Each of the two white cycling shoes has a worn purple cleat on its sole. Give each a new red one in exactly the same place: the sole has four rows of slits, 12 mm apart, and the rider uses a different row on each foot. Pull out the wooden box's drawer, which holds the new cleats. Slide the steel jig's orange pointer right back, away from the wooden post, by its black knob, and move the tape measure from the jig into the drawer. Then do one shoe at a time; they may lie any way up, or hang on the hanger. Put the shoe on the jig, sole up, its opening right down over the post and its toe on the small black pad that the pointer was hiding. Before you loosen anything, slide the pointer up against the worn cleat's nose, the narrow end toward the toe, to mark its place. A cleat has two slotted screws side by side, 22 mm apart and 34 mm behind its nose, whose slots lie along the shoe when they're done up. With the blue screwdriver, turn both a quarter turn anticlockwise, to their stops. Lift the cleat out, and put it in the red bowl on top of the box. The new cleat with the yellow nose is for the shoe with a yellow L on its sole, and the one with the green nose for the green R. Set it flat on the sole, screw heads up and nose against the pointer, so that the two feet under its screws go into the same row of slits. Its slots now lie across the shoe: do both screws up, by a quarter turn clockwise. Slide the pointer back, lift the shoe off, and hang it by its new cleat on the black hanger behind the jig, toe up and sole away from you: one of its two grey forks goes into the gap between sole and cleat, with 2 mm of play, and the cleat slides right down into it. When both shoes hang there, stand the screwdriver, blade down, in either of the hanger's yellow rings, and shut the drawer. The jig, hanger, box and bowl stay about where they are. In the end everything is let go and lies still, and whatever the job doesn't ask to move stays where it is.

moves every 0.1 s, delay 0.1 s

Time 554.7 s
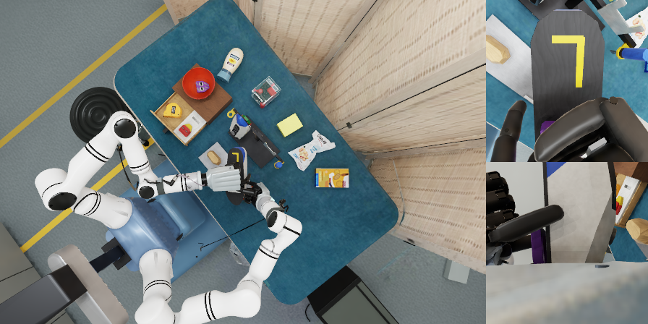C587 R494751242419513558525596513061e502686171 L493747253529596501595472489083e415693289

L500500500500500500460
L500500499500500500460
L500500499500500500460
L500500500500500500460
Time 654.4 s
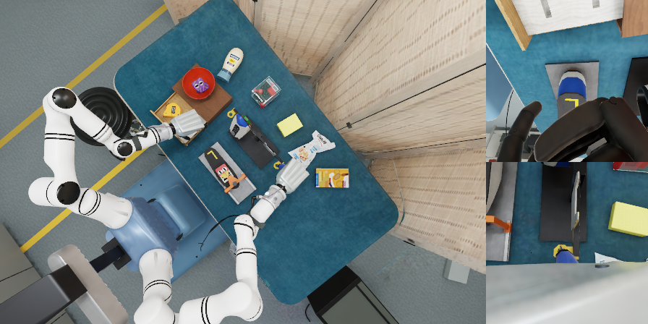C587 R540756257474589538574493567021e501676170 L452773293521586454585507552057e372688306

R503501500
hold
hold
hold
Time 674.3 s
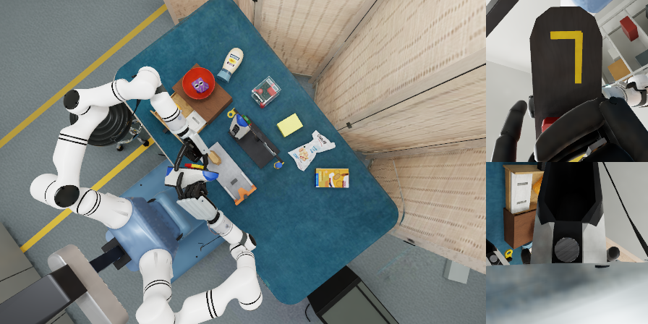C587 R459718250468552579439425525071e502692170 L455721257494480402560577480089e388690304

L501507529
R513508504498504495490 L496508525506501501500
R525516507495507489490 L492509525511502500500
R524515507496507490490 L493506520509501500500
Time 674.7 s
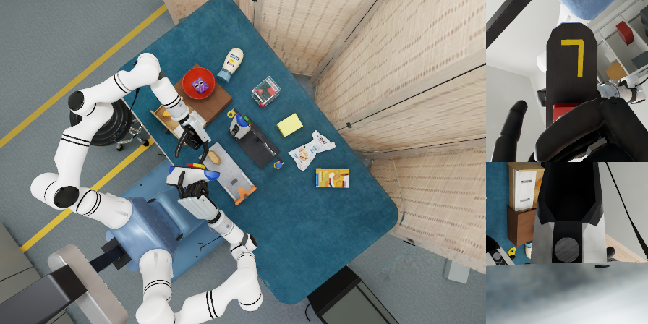C587 R462719250472555579437428528071e502691170 L455724268492485401561578483089e390689303

R523514507496507489490 L490507518511502499500
R526517508495508488490 L487509520515503498500
R523514507496506490490 L489507517513502499500
R523514507496506490490 L489507517513502499500
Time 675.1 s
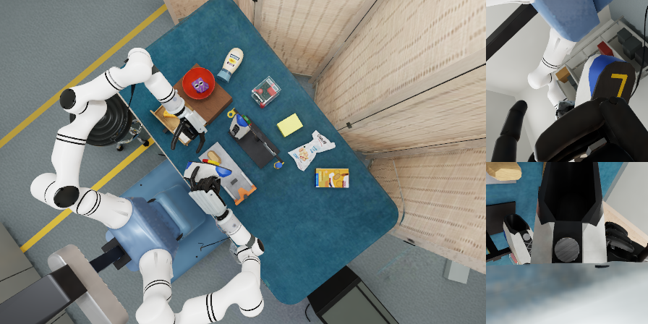C587 R472726253489563577430440539071e503687168 L451727275489501401562578494089e387685304

R527517508495508488490 L487509520515504498500
R523514506495507490490 L490507518512503499500
R522514507495506490490 L490506517512502499500
R526516509495507488490 L487508520516503498500
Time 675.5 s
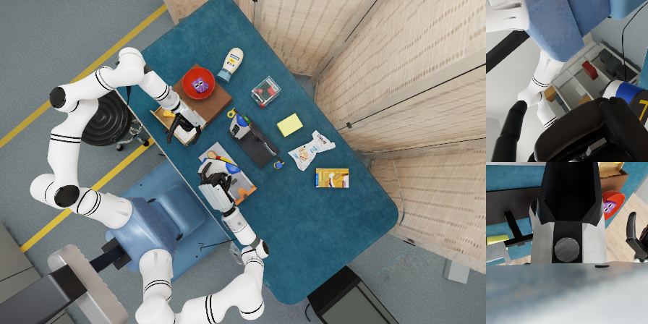C587 R481731256505568573427453549071e503684168 L447730282485519403564576505089e383682305

R523513507496506490490 L489507517513502498500
R523513506496507490490 L490507517512503498500
R527517508495508487490 L488508520515503498500
R522515506496506490490 L490506517513502498500
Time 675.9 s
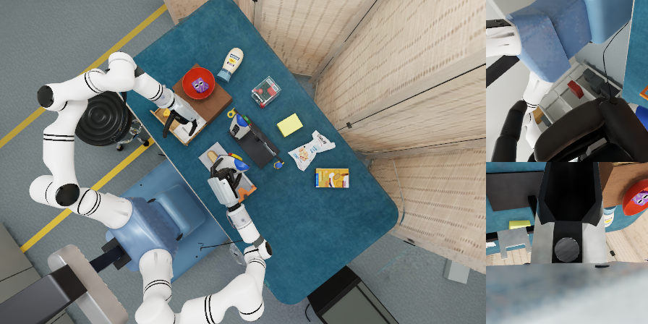C587 R490737259523571567426467559071e502682169 L443733289482537409567572516089e376680305

R522514506496506490490 L490506517513503498500
R527516508495508488490 L487508520515503498500
R522514507495506491490 L489506517512502499500
R522514507496506491490 L489506517512502499500
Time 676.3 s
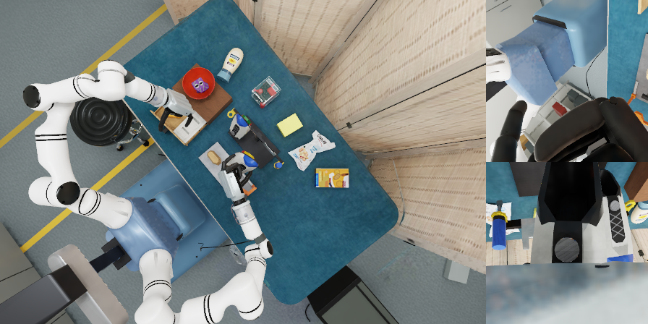C587 R500743261539570559429482568071e502681170 L439736296480554418570566527089e369677305

R527517509495508488490 L488507520516504498500
R521515506495506491490 L490506517513503498500
R518512507496505492490 L496502508505501499500e493504500
R520512508497505492490 L499500503e499505501
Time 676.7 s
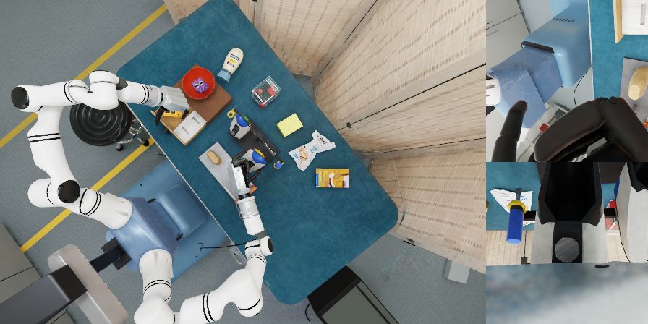C587 R509749264553567551434496575071e501681172 L435738302479567429573559534090e363676305

R519512508497504493490
R512508506498502495490 L499501501
R509506506499501497490 L499501501
R509504507 L499500501
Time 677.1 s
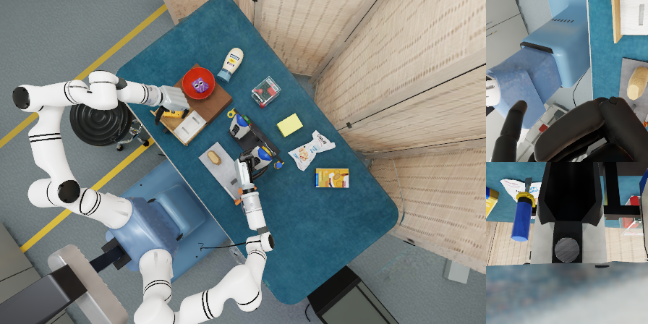C587 R515752266561565546437503578071e500682175 L436738302479568429574559534090e363677305

R508504507
R506503506
R505503505
R506502505
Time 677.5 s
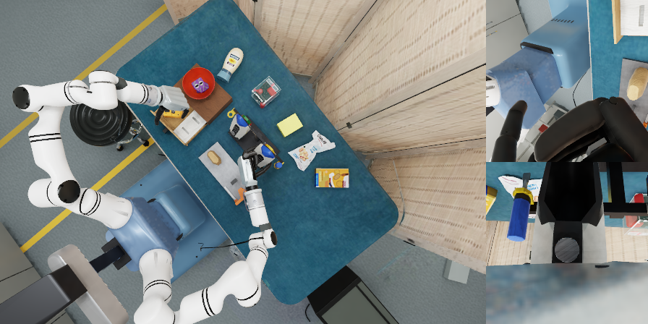C587 R518754269561565546438504578071e500685176 L435738302479568429573559534090e363677305

R505502506
R505502505500500499490
R502501503
hold
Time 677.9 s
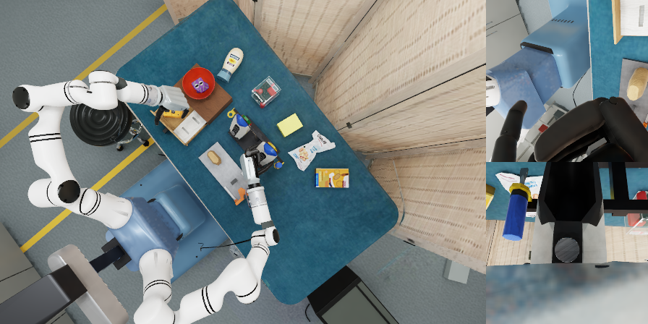C587 R520754270562564545438504578071e500687177 L435738302479568429573559534090e363677305

hold
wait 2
R502503502
R504505503499501501490
R503508502
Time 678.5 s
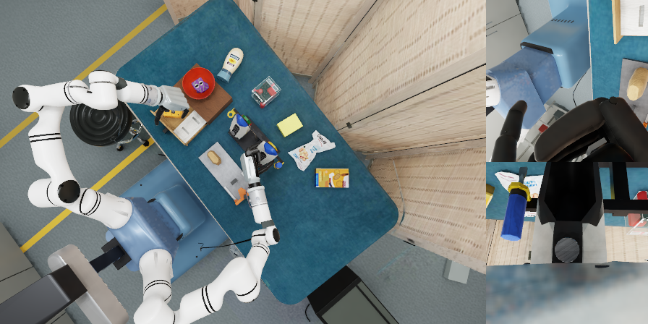C587 R521755271562565545438504578071e499688178 L435738302479568429573559534090e363677305

R501509501
R500511500
R501512499
R501513499
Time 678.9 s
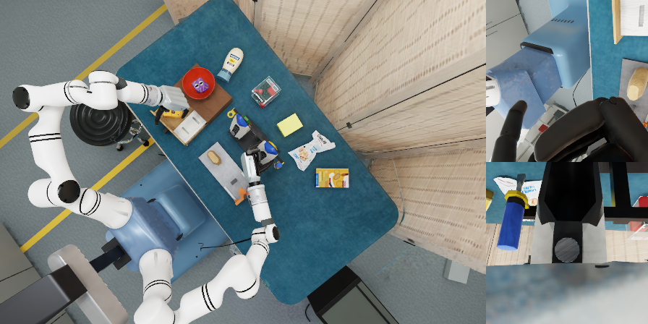C587 R521759272562565544438505579071e499691179 L435738302479568429573559534090e363677305

R500512499
R499510500
R500508500
R500507500
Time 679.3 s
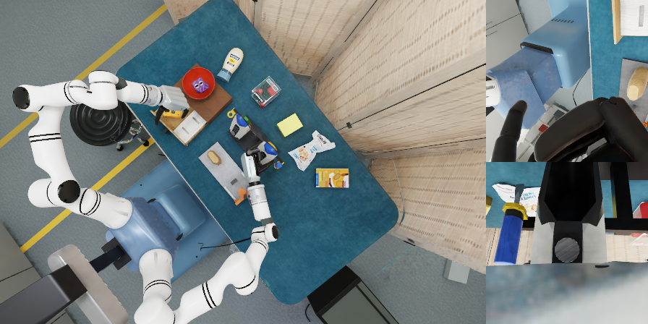C587 R521763272562565544439504579071e498695179 L435738302479568429573559534090e363677305

R500507499
R500508499
R500506499
R500503500
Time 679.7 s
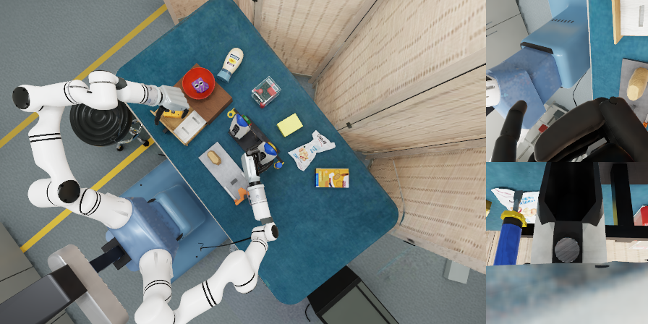C587 R521766272562565544439504579071e498698179 L435738302479568429573559534090e363677305

hold
hold
hold
hold
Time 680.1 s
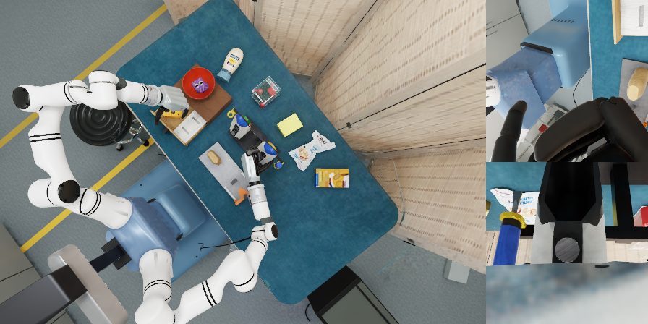C587 R521766272562565545439504579071e498699179 L435738302479568429573559534090e363677305

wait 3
R500501499500500500517 L500500500500500500491
R500501499500500500517 L500500500500500500491
R499500499499500500515 L502509507508500501500
R498499499499500500505 L505518513517500502500
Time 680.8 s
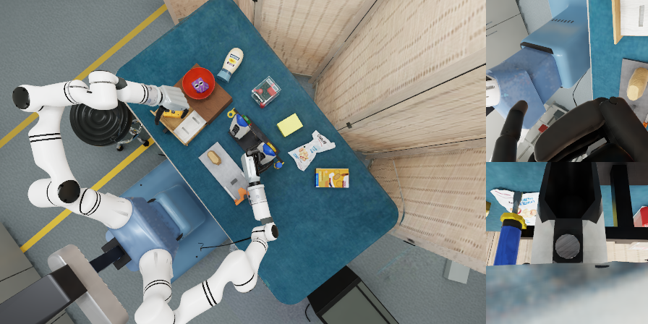C587 R521766271561565544439504579075e498698179 L436739303479569431573558536087e364677305

R490488493 L506523514520502502500
R483479486 L507523514520502502500
R481475480 L506522513519502503500
R484477475 L506521512518503503500
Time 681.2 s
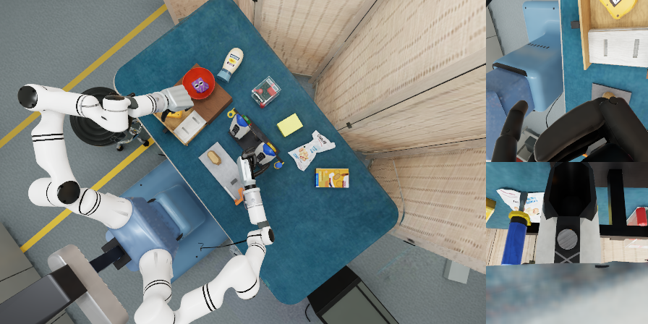C587 R516761268562565544438505578076e500691177 L438747309479585451571548551087e367678305

R491484481 L503515508512502502500
R497488477 L502513506511502502500
R501490469 L503513508512502502500
R501492466 L503514507512503502500
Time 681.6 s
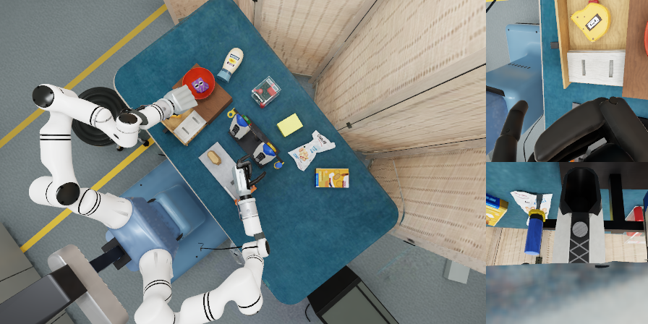C587 R513755258561565544438505578076e501682171 L440753313477592469572538559087e374681306

R501491467 L502513507512503501500
R501490465 L501512507512504501500
R501490467 L501510506510504502500
R501490467 L501509506510505501500
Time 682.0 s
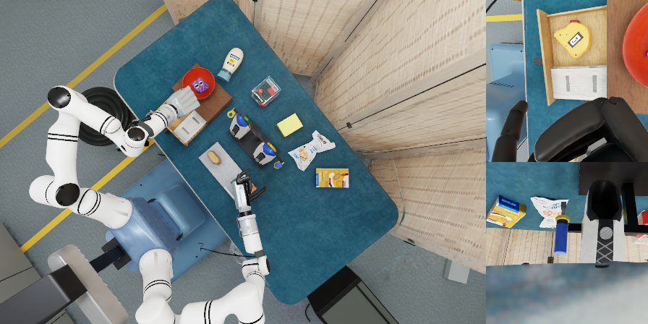C587 R512752245561566544438505578076e503677163 L441758317475596485574529561087e378686306

R501489465 L501508506510506500500
R501490467 L499508505509505500500
R501494482 L497506507510507500500
R501497494 L496505508512510500500
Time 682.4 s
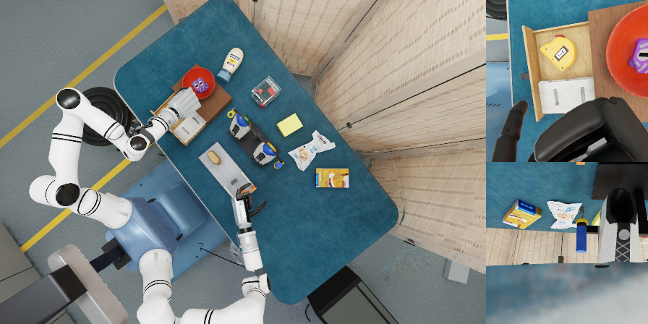C587 R512749232561566544438505579077e503673156 L442760320475597501578519559087e379690306

L495504507512513499500
L495502506511515499500
L493498506509516500500
L492495506509517500500
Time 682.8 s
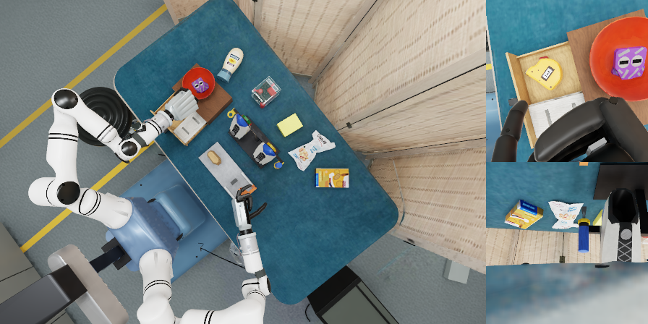C587 R512749232561566544438505579077e503673155 L440760324480596522588508546087e371692306

L490497504508518500500
L488500501507518500500
L487503498507518501500e464486491
L486506495506518502500e467487489
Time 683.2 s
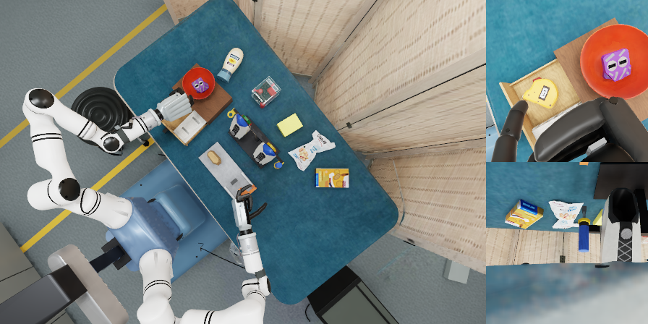C587 R512749231561566544439505579077e503672155 L437758325489592536597502523087e355688304

L484511494506518503500
L482514492505519503500
L480518487505519505500
L479520486506519506500
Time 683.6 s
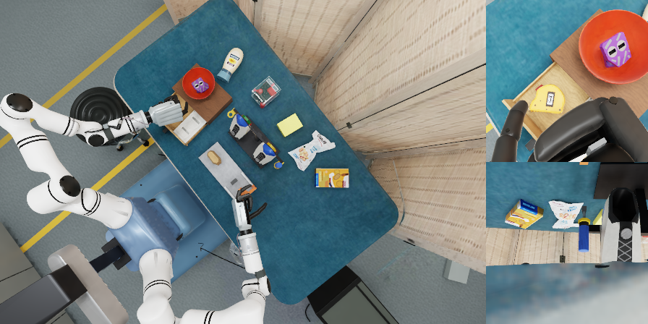C587 R512749231561565544439505579077e503672155 L432762322498590544600503498087e342685300

L480524482504518505500
L478526482504518506500
L485519486503512505500
L486518487503511504500
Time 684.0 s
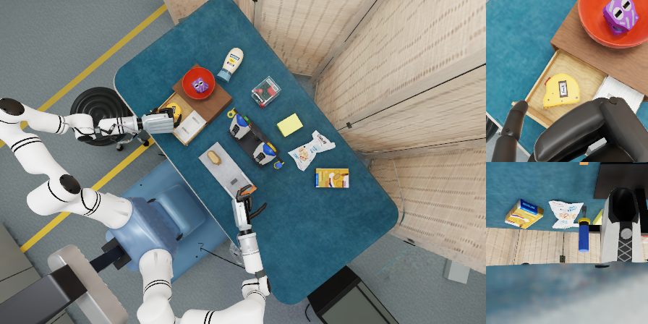C587 R512749231561565544439505579077e503672155 L424771315504588548596510474087e337685296

L485522483501513504500
L485523483502513505500
L486521482502513504500
L485523480501514504500
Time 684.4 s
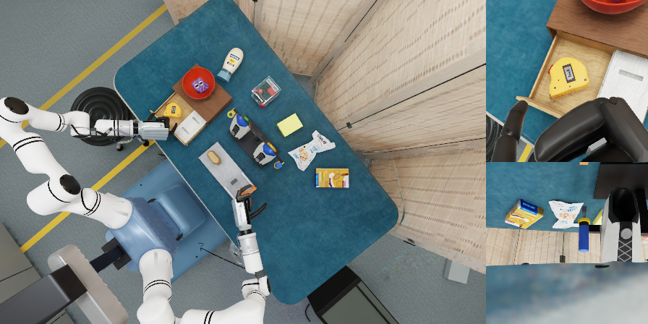C587 R512749231561565544439505579077e503672155 L418779309507587549590516459087e338686297

L485522482501512504500
L487523484501511504500
L489524485500511503500
L490522487500509503500
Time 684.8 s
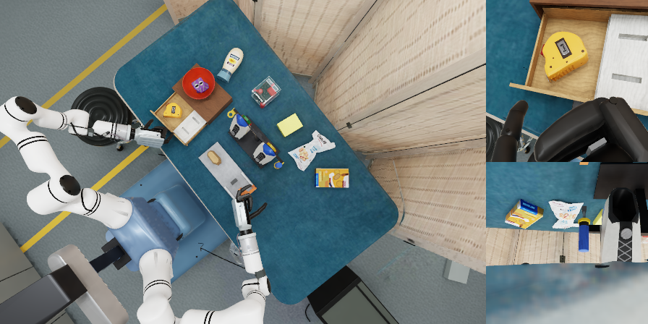C587 R512749231561565544439505579077e503672155 L412788302511587549581521445087e341689299

L495513492500505502500
L499512497
L500513499
L500514499500501500500
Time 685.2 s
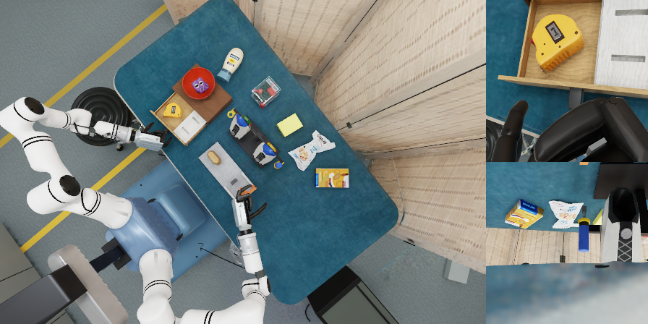C587 R512749231561565544439505579077e503672155 L411793300512587548577523440087e343693300

L500512499
L500510499
L500508499
L500508499
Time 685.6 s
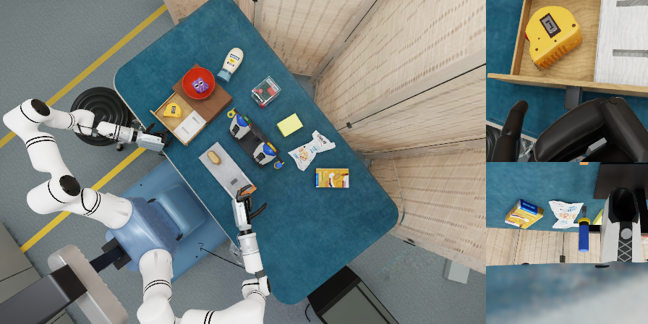C587 R512749231561565544439505579077e503672155 L411798300512587548576523440087e344698300

L500509499
L500508499
L500504499
L500502499
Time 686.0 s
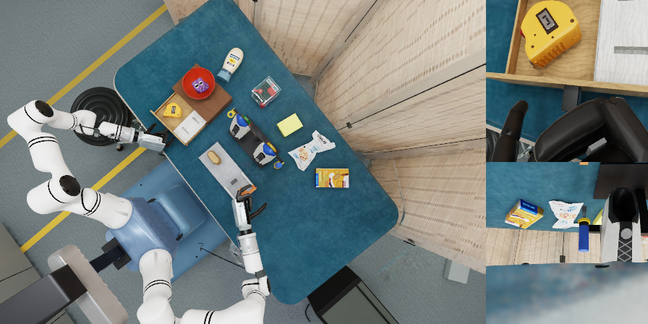C587 R512749231561565544439505579077e503672155 L411800301512587548576523440087e344700299

L500501498
L500501498
L500501498
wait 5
L511500511
L521500522
L517499519
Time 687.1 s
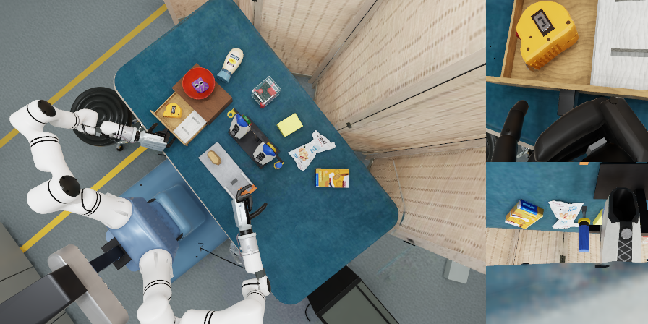C587 R512749231561565544439505579077e503672155 L413801302512587547576522439086e346701300

L517499519
L521500523
L517498519
L518498519
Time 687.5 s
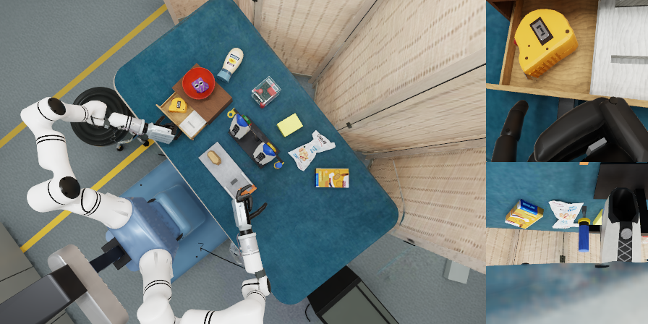C587 R512749231561565544439505579077e503672155 L421801310512587548576523439086e353701302

L522500523
L518498519
L515498516
L515500516
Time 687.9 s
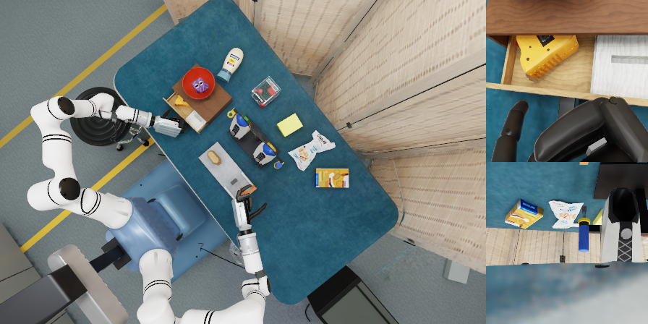C587 R512749231561565544439505579077e503672155 L428801317512587548576523439086e359703304

L517499518
L510499511
L508499509
L508499509
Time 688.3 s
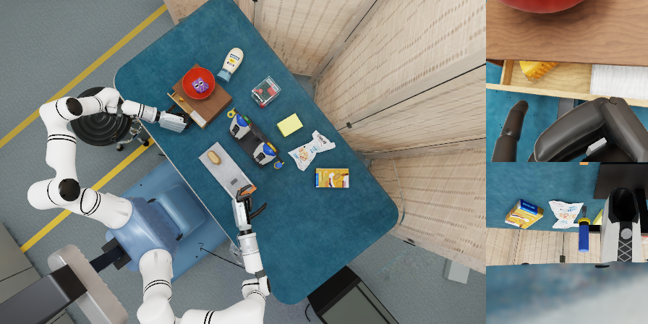C587 R512749231561565544439505579077e503672155 L433801322512587548576523439086e364704304

L508499510
L506499508
L505499507
L505499507
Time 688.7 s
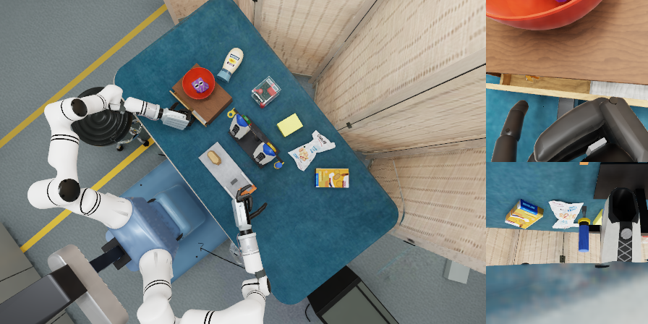C587 R512749231561565544439505579077e503672155 L436801324512587548576523439086e367706304

L506499507
L506499507
L504499505
L501499503
